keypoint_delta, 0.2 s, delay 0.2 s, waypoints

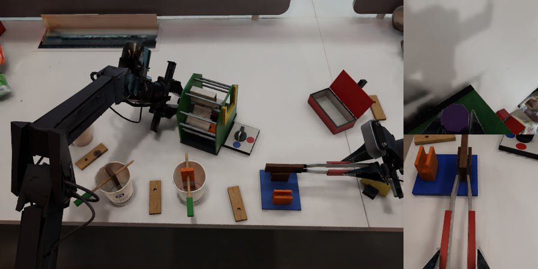R 292 653 359, -81 58 3, 4 1 100, 26. L -68 670 565, 61 72 34, 32 -61 73, 18. Camera 711, -3 82 57, 100 4 0

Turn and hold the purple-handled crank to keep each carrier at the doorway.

R500505499500500515500499489 L500500499497506495503494509
